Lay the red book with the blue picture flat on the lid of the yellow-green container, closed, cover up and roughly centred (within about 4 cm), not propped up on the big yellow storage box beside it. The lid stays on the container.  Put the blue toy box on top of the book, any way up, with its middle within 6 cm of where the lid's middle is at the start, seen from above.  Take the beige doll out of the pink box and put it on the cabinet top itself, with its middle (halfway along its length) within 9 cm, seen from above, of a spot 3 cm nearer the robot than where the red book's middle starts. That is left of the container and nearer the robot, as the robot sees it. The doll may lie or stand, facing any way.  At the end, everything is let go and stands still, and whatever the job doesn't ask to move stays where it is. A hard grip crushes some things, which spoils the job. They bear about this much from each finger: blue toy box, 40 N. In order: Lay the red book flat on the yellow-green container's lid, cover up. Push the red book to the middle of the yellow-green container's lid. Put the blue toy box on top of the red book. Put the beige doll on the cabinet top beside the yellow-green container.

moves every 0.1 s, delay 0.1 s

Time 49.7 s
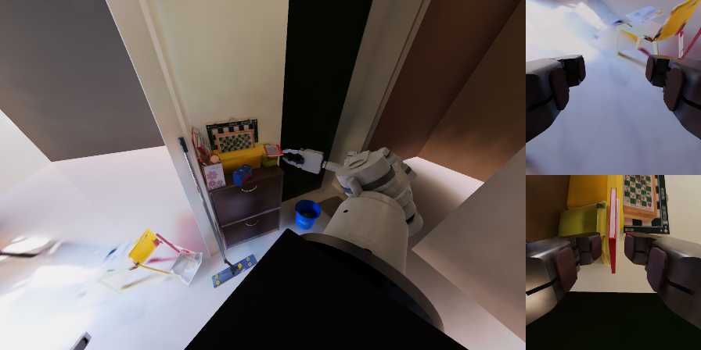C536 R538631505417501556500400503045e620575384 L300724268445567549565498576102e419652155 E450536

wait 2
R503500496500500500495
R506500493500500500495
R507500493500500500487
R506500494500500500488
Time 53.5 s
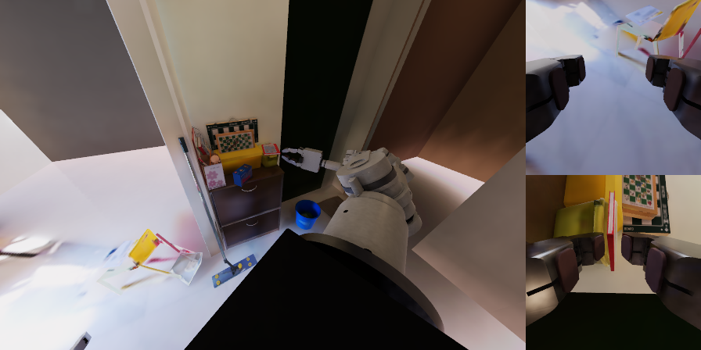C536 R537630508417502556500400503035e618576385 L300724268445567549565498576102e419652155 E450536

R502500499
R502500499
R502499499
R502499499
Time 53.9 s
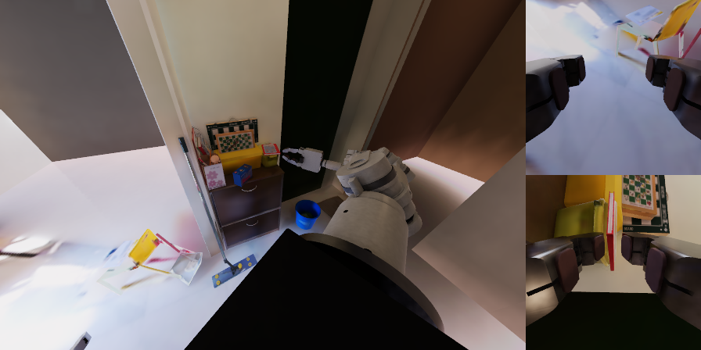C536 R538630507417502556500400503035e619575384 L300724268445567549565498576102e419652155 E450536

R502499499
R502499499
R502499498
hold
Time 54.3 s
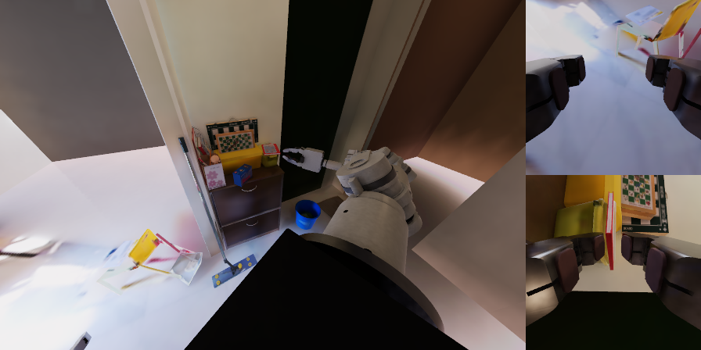C536 R539629507417502556500400503035e620575384 L300724268445567549565498576102e419652155 E450536

hold
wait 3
R495502501500500500484
R489505501501500500484
R490503500
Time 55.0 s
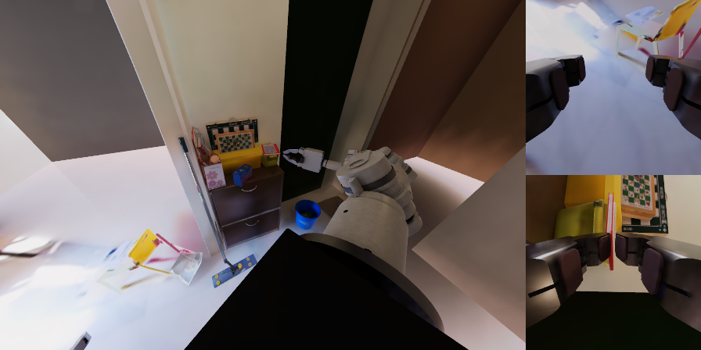C536 R538629506417501556500400503018e620575384 L300724268445567549565498576102e419652155 E450536

R491503503
R489503507
R491502505
R492501504
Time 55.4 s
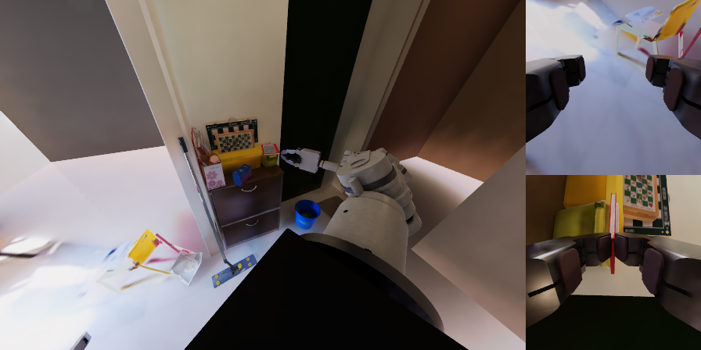C536 R533631508417501555500400502017e617577385 L300724268445567549565498576102e419652155 E450536

R491500505
R492500505
R493499504
R496500502
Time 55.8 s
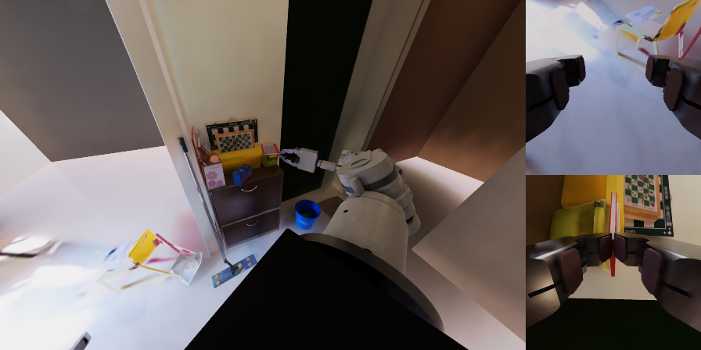C536 R531631510417501556500400502017e616578386 L300724268445567549565498576102e419652155 E450536

hold
R505500497499500500505
R509500493499500500505
R508500495
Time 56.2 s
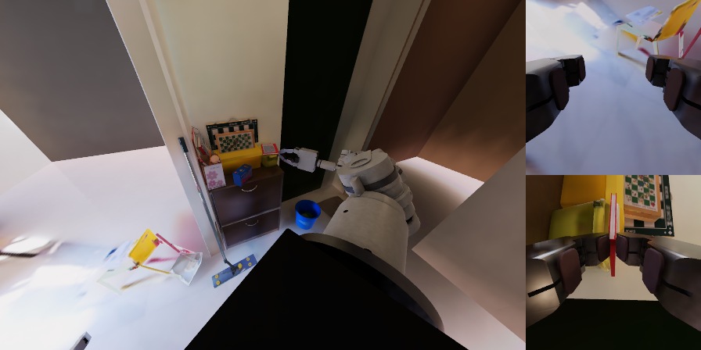C536 R532631509417502556500400503020e616577386 L300724267445567549565498576102e419652155 E450536

R508498495500500500537
R509496495500500500536
R509495495500501500509
R508495495
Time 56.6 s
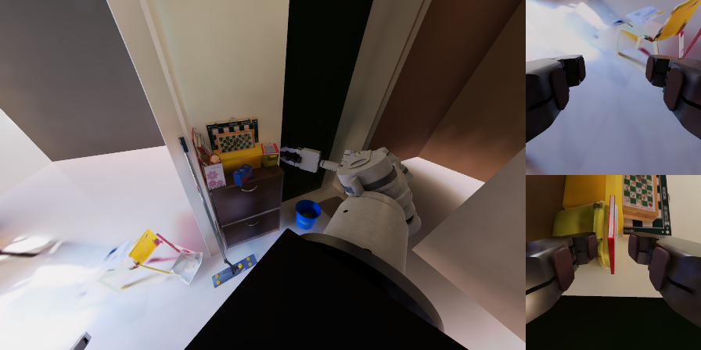C536 R535629507417501556500400503054e619575384 L300724268445567549565498576102e419652155 E450536

R507495496
R506496497
R504494495500500500540
R505491493500500500540
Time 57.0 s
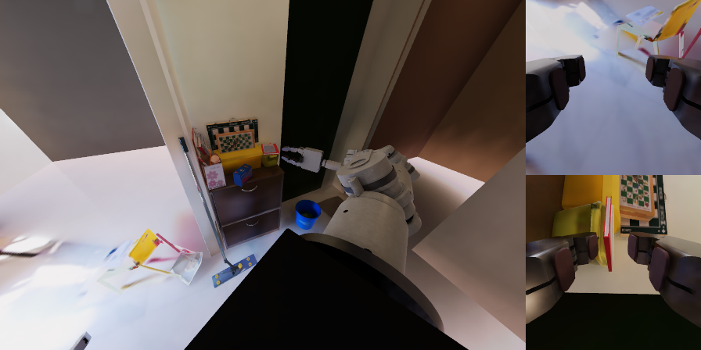C536 R537627505417501556500400503081e622571382 L300724268445567549565498576102e419652155 E450536

R505489492500500500519
R505489493500500500508
R505489493
R504493496
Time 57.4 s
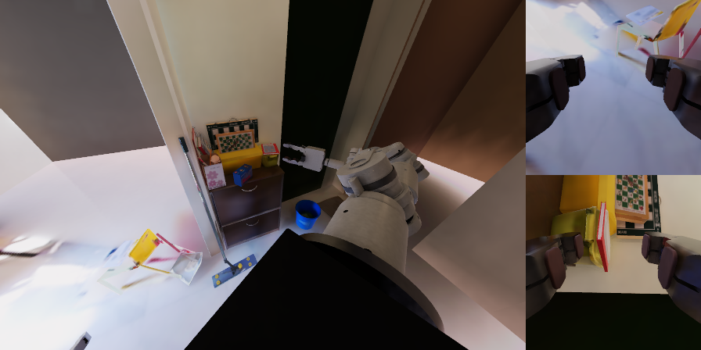C536 R539623501417501556500400503101e626567380 L300724268445567549565498576102e419652155 E450536

R501498499
hold
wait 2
R501499497499500501500e501499499
R504497490495500503500e505493495
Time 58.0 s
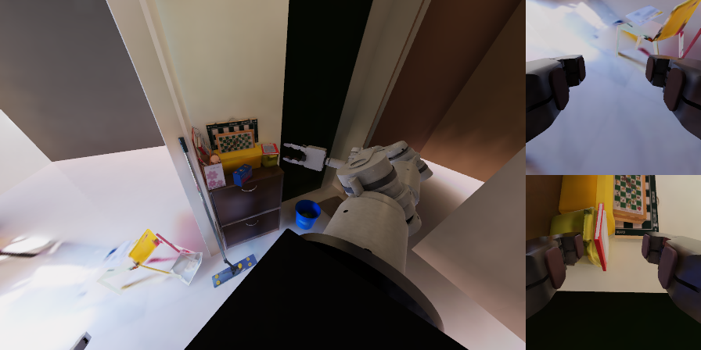C536 R540622501417501556501400503101e628565378 L300724268445567549565498576102e419652155 E450536

R507494481490499507500e510485491
R508489473485499510500e512478488
R506484466481499511500e513467485
R501478461479498512500e510459485
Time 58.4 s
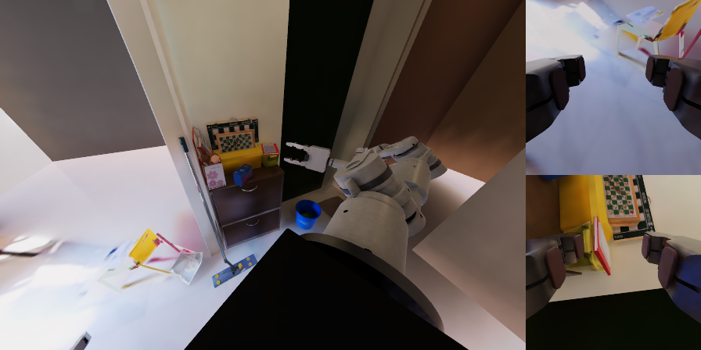C536 R542618492417501555513403521101e631558375 L300724268445567549565498576102e419652155 E450536

R494475458478497513500e504454488
R484474454476496512500e497449491
R474474454475496511500e489446494
R466476454475495510500e482449498
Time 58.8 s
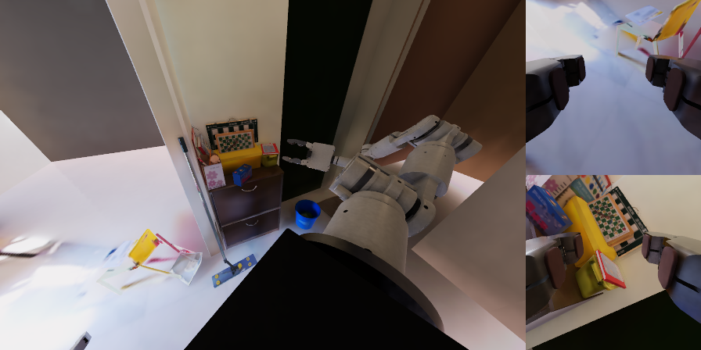C536 R536606473414501551530421553101e631539370 L300724268445567549565498576102e419652155 E450536

R461483455476495509500e476455502
R460488458478495508500e473462505
R464494462480495506500e474470506
R472498471485496503500e479479505
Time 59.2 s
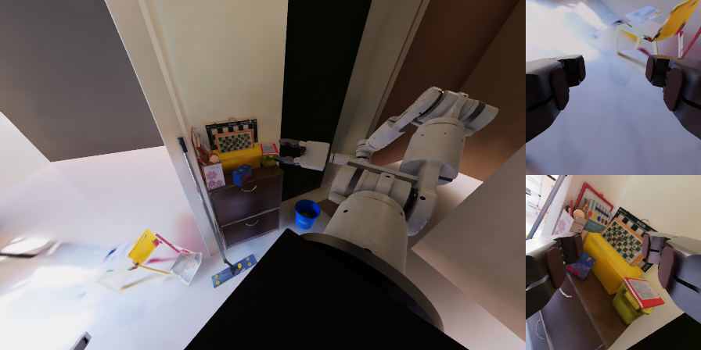C536 R519598455410504543535450579101e622521371 L300724268445567549565498576102e419652155 E450536

R483500483492498502500e487488503
R494501493e495497502
R499502498
R500500500
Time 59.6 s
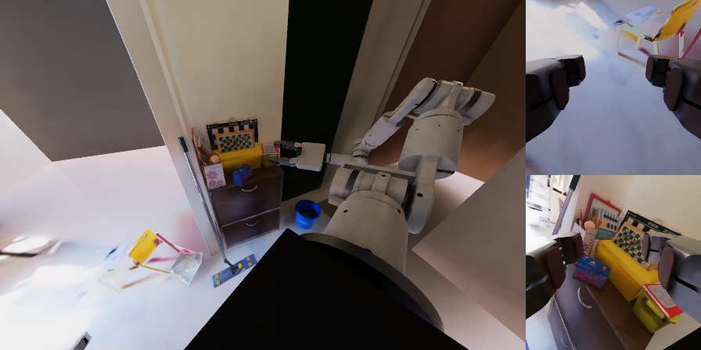C536 R512597449409506540535459584101e616516372 L300724267445567549565498576102e419652155 E450536

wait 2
R501500501500499498500e496495500
R502498503502496494500e486485500
R502495505504492488500e473473500
R500494505505489482500e456463500
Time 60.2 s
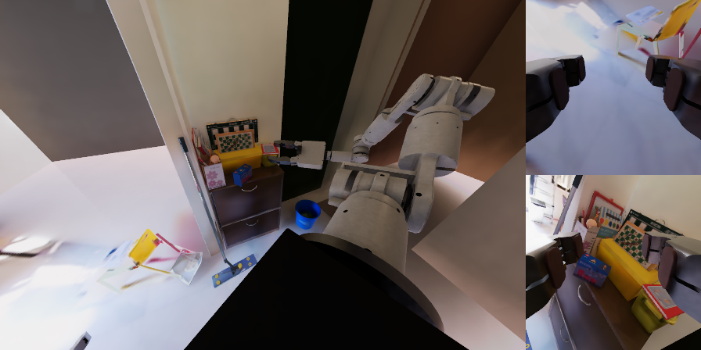C536 R513597450408511537529456585101e612512373 L300724268445567549565498576102e419652155 E450536

R493494503505485477500e439459501
R482500497503481472500e423463503
R469507491503478468500e409470502
R457515485502477465500e398482501
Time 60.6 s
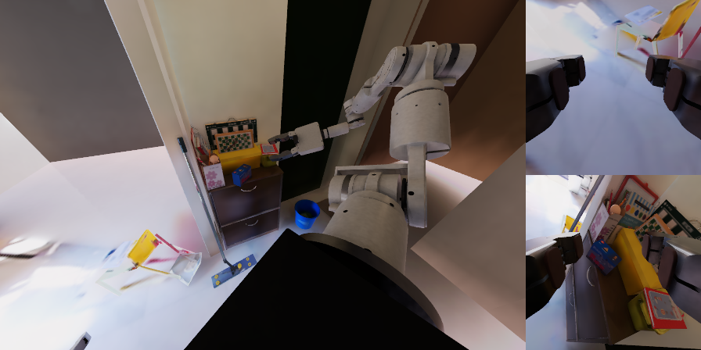C536 R506596449413548511483450585101e579497374 L300724268445567549565498576102e419652155 E450536

R448528475500477463500e391496499
R442536466499477465500e393512496
R439544458498478467500e398526492
R442549452499480470500e408534487
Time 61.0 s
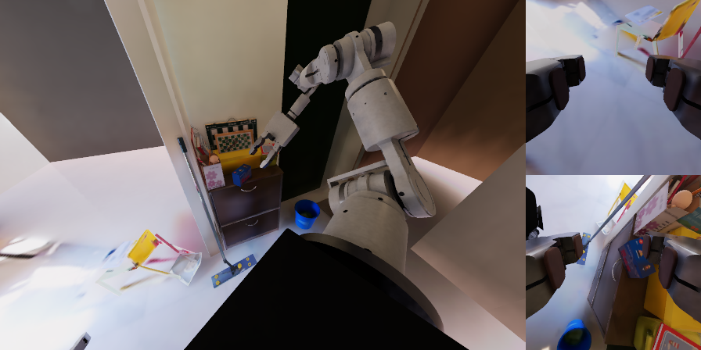C536 R486607438444582488440470575101e542497374 L300724267445567549565498576102e420652154 E450536

R446548449499482475500e421537483
R456544452499486480500e438536483
R467535462500490486500e456529485
R481521475500494492500e475517490
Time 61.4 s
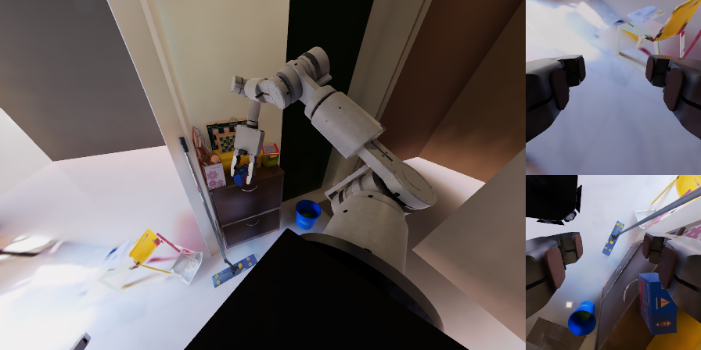C536 R465625419478595477419496559101e512510369 L300724267445567549564498576102e420652154 E450536

R492509490500497497500e490507496
R498503497
R500501499
hold
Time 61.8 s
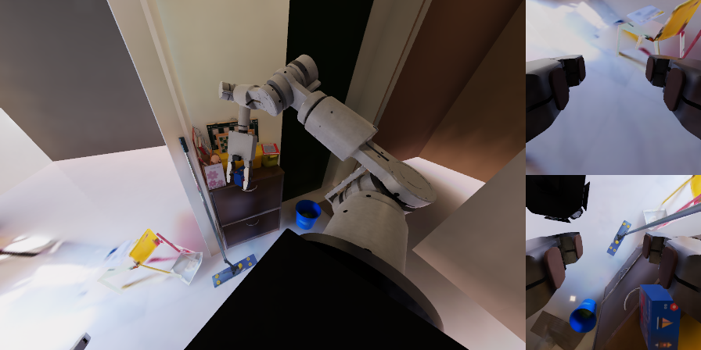C536 R462629415484596476417500555101e507514367 L300724267445567549565498576102e420652155 E450536

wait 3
B503496499
B507492500
B510489500
B512486500
B512485500
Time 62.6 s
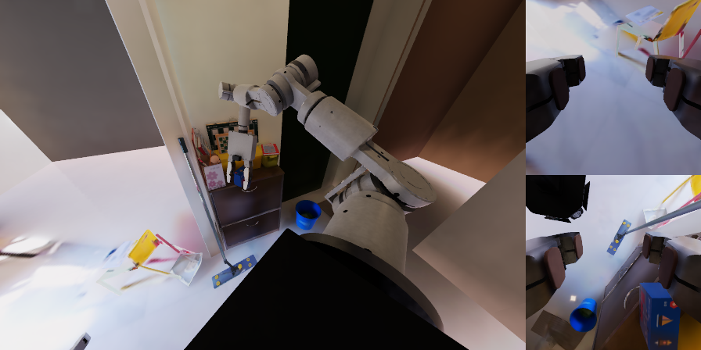C536 R466630414484596476417500555101e511515367 L305726266444567549564498577102e424653154 E450536

B512485500
B512485500
B512485500
B512485500
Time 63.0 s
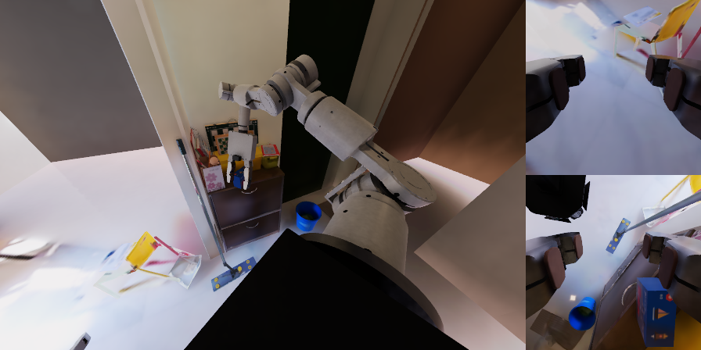C536 R462629413484596476416500555101e507514366 L301724265444567548564498577102e422652153 E450536

B512485500
B512485500
B512485500
B513486500
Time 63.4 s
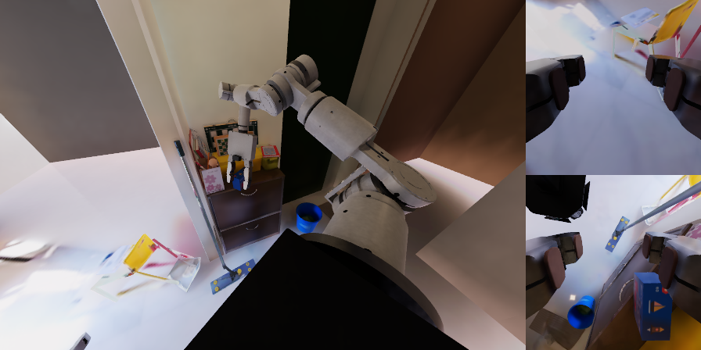C535 R464635413484596475416500555101e509520366 L304730264444567548564498577102e424658152 E450536

B513486500
B513486500
B512485500
B512485500
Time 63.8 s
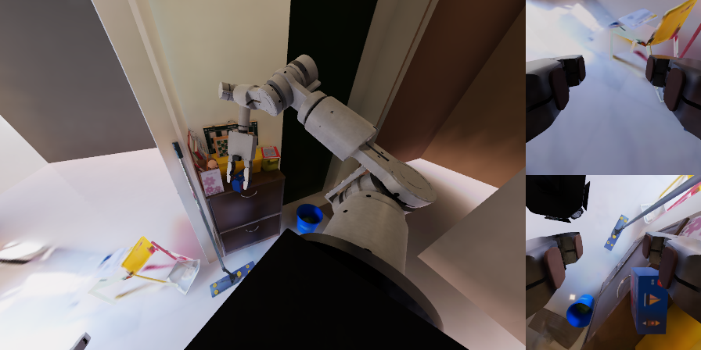C535 R468629415484596475416500555101e513514368 L308724266444567548564498577102e428652154 E450536

B512485500
B512485500
B512485500
B512485500
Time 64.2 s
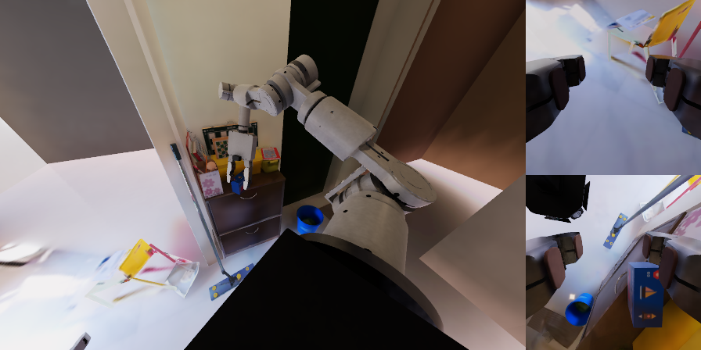C536 R464631413484596475416500555101e509516366 L304726264444567548564498577102e425654153 E450536

B512485500
B512485500
B512485500
B513485500
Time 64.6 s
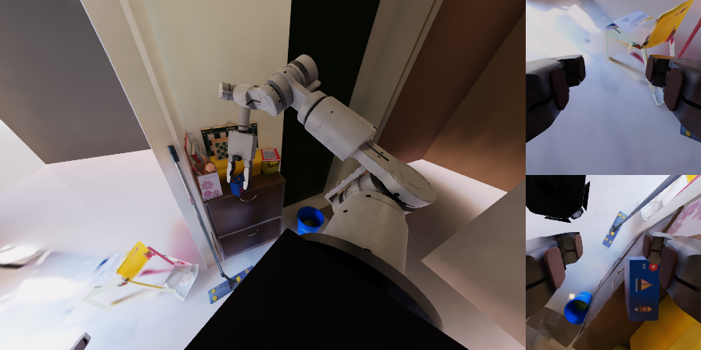C535 R465628416484596476417500556101e509513368 L302724269445567549565498576102e421652156 E450536

B513485500
B513485500
B512485500
B512485500
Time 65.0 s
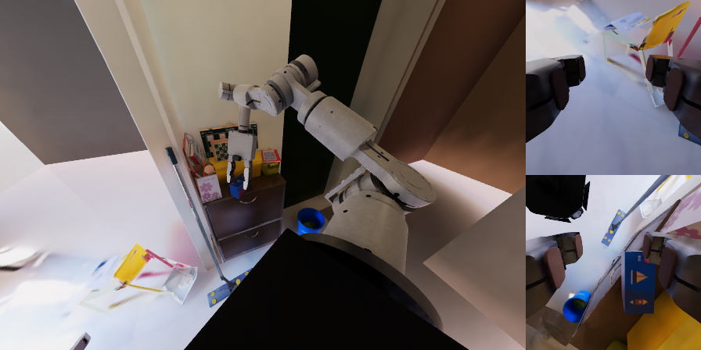C535 R462630414484596475416500555101e507515367 L301725265444567548564498577102e422653154 E450536

B512485500
B512485500
B512485500
B512486500
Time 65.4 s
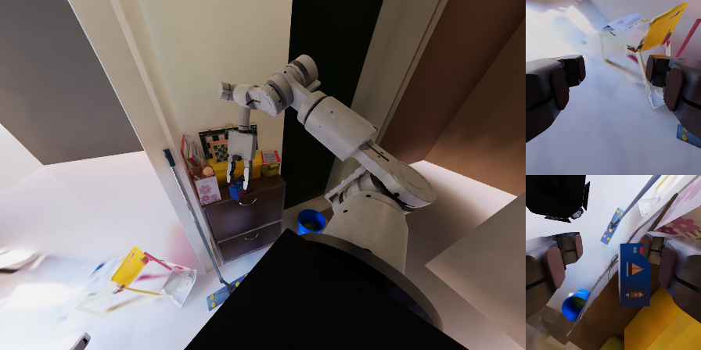C535 R465627416484596476417500555101e510512369 L304722268444567549564498577102e424650156 E450536

B512486500
B512486500
B512485500
B512485500
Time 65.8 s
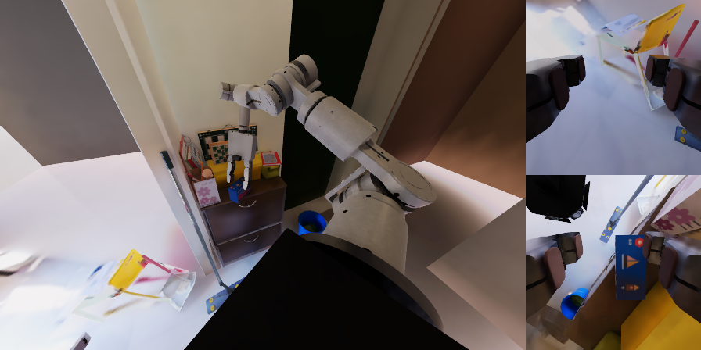C536 R463630413484596476416500555101e508515365 L302725264444567548564498577102e422653153 E450536

B513485500
B513485500
B513485500
B512485500
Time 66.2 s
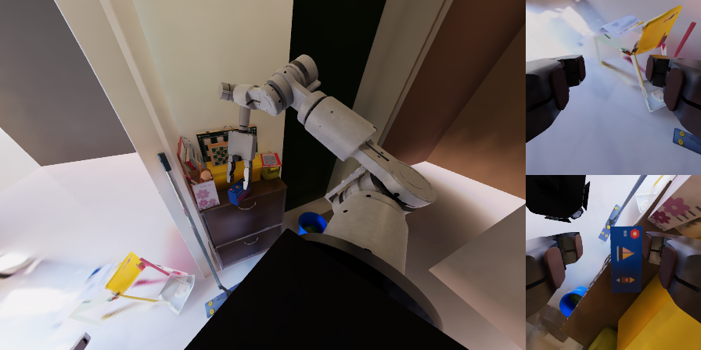C536 R463632414484596476417500555101e508517366 L302727265444567549564498577102e422655153 E450536

B512485500
B512485500
B512485500
B512485500
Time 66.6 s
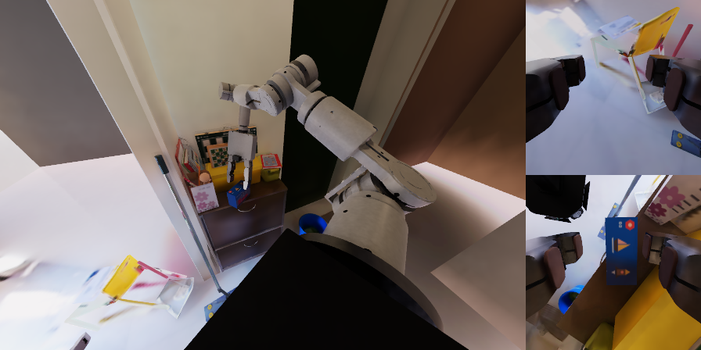C535 R462629414484596476417500555101e507514366 L300724266444567549564498577102e420652153 E450536

B512485500
B512485500
B513485500
B509489500
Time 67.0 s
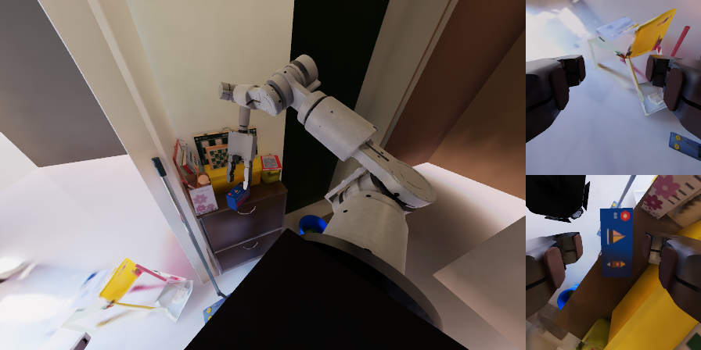C535 R462629413484596476417500555101e507514366 L301725265444567549564498577102e421652153 E450536

B506493500
hold
hold
hold
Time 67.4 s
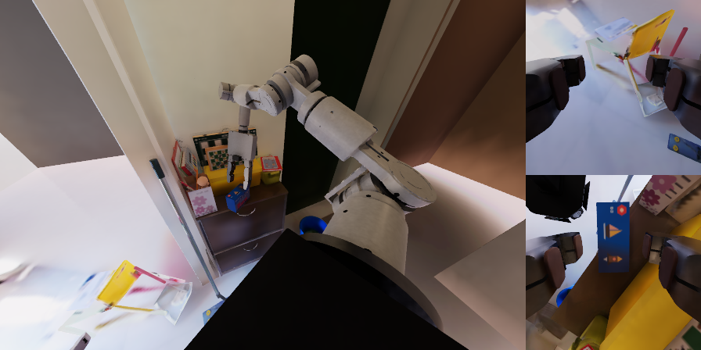C535 R464630413485596475416500554101e509516366 L305725262444567548563498578102e427653152 E450536

hold
R497520498500499500500e495507500
R493557493500496500500e485520499
R496563489500496500500e484523499
R500532492e492511499
R501506497
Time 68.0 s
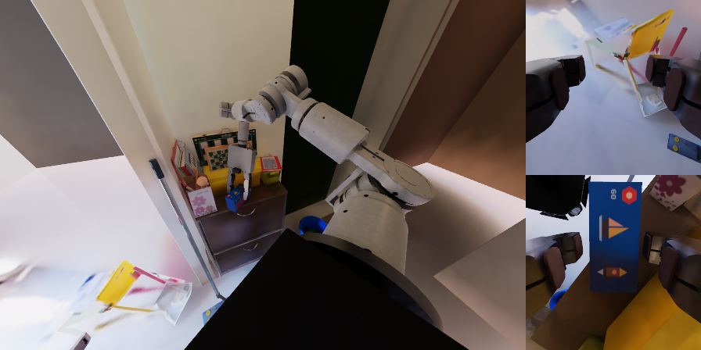C535 R462649410486596474414501550101e505521365 L305725262444567548563498578102e427653152 E450536

hold
hold
hold
R500500499500500500460
R500500500500500500460
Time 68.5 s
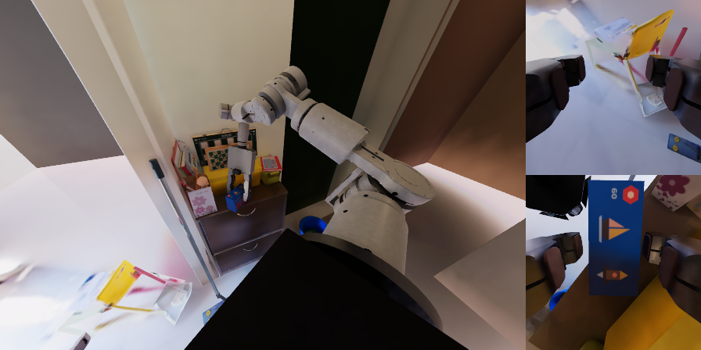C535 R462649409486596475413500550084e505522365 L305725262444567548563498578102e427653152 E450536

R500500500500500500495
R500500500500500500495
R500500500500500500506
hold
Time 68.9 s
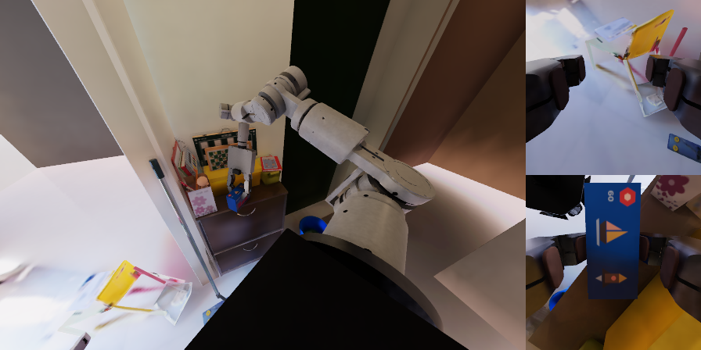C535 R462649410486596475414500550053e505521365 L305725262444567548563498578102e427653152 E450536

hold
R500500500500500500505
hold
hold
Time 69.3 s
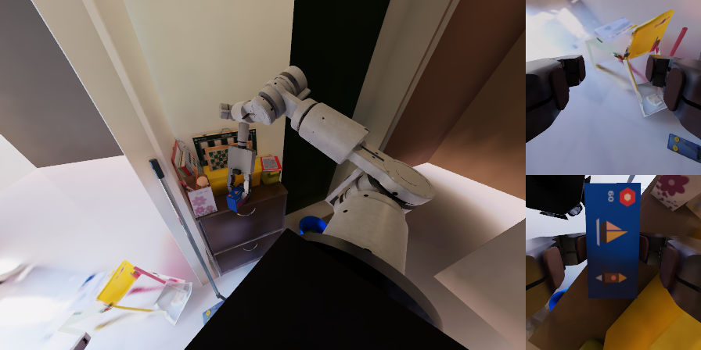C535 R462649410486596475413500550054e506519365 L305725262444567548563498578102e427653152 E450536

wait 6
R506487506500502499500e505495502
R524455520501509499500e518477502
R544420532502516500500e534457499
R559401532502521500500e547447496
R564401522501523501500e553448492
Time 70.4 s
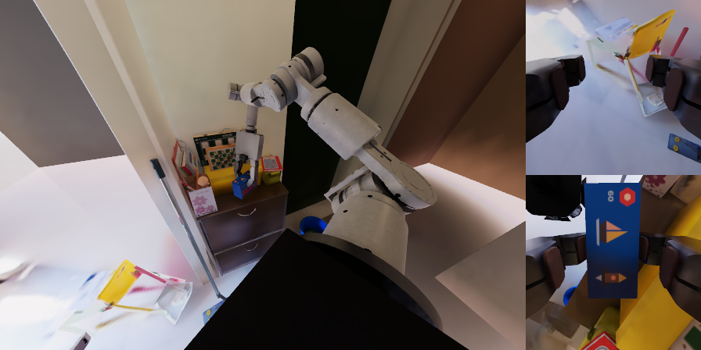C535 R476625418483596479423501564054e515510365 L305725262444567548563498578102e427653152 E450536

R557418512500520502500e548458491
R537450504499512502500e533476495
R514481502499504502500e514492499
R502497501
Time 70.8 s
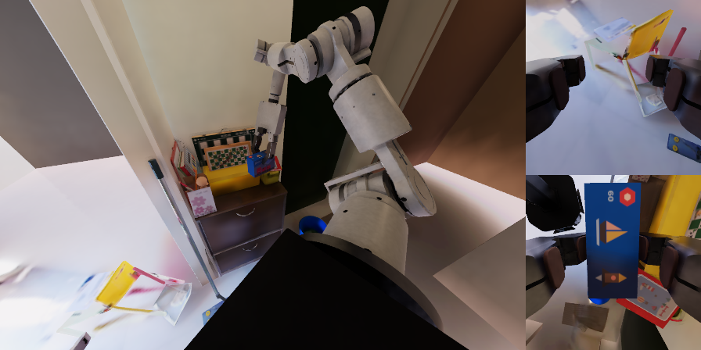C535 R496597423477596483441501581054e531495362 L305725262444567548563498578102e427653152 E450536

hold
hold
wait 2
R500501502500502499500e498500499
R501503507500507499500e497502500
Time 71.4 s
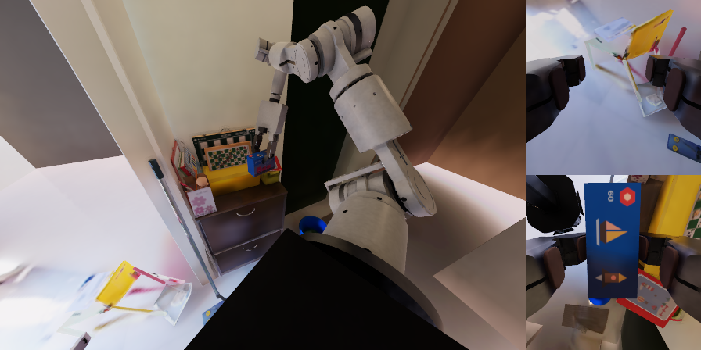C535 R496597423477596483442501582054e531495363 L305725262444567548563498578102e427653152 E450536

R503506515500513499500e496505503
R506508523499519498500e494509507
R508509529499524498500e493513510
R511510535499527498500e492514510
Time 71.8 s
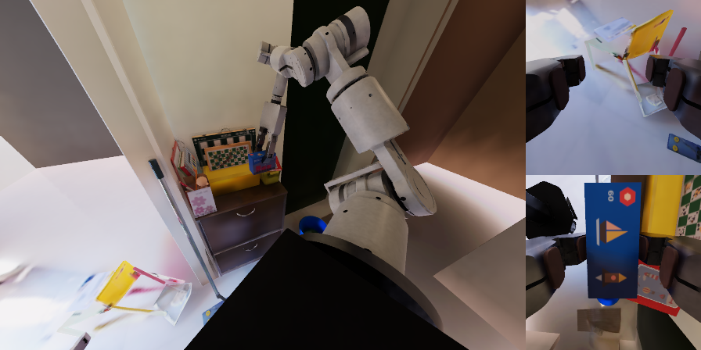C535 R498600430475596487462503593054e529497365 L305725262444567548563498578102e427653152 E450536

R513509539500529498500e493515512
R515507542500530498500e493515511
R516504544501530498500e494517512
R516503544502529498500e493516511
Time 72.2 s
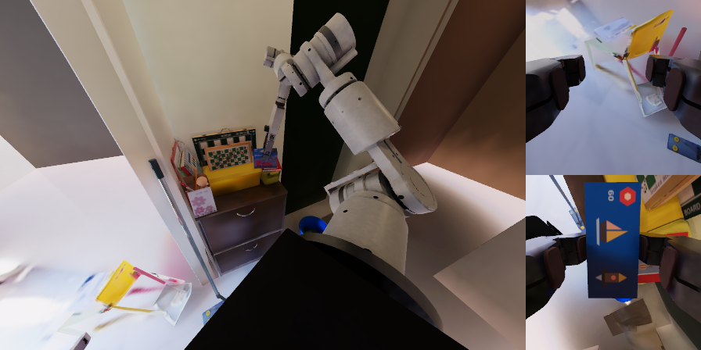C535 R502603447474596498507504600054e526504369 L305725262444567548563498578102e427653152 E450536

R517501541502528499500e495516511
R514499537502524501500e496515510
R513497533502521501500e498513510
R511497527501517500500e499510508
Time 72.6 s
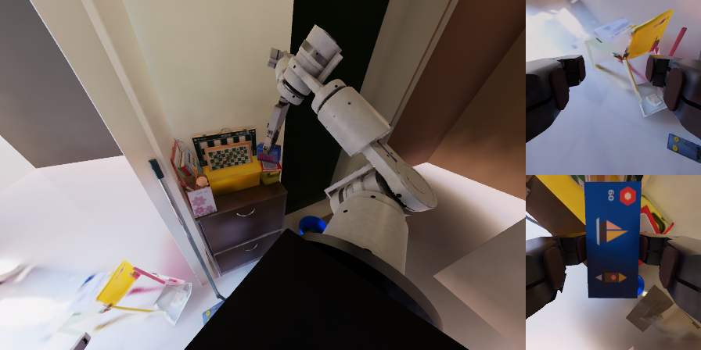C535 R508603464475596511546501589054e524510373 L305725262444567548563498578102e427653152 E450536

R507497520501512500500e499508506
R505498511501507500500e498504502
R502499504e498501500
R501500501
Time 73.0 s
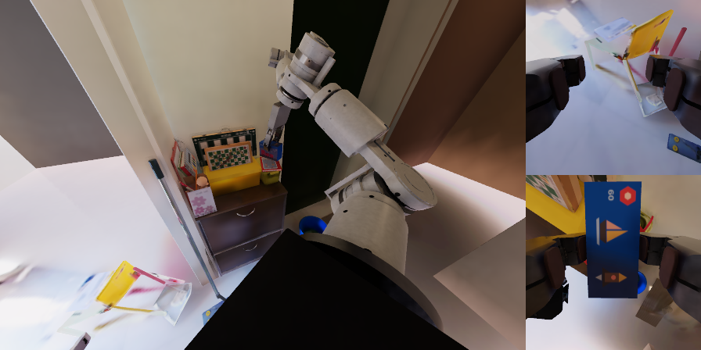C535 R510601471477596517559500581054e524513375 L305725262444567548563498578102e427653152 E450536

hold
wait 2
R498510501e495504499
R497530502e488511499
R497534501e487513500
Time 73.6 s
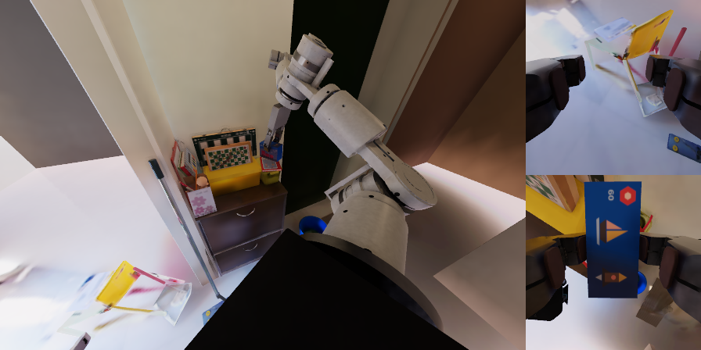C535 R510605472477596517560500580054e523514375 L305725262444567548563498578102e427653152 E450536

R498517499e493507500
R500504499
hold
hold
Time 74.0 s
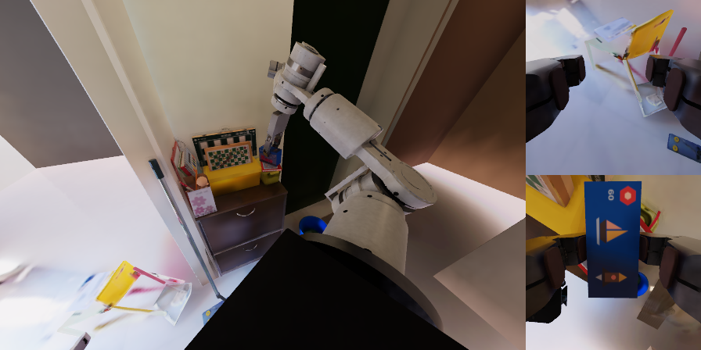C535 R510612472477596516560500580054e520517375 L305725262444567548563498578102e427653152 E450536

hold
R500499500500500500537
R500500500500500500537
R500500500500500500510
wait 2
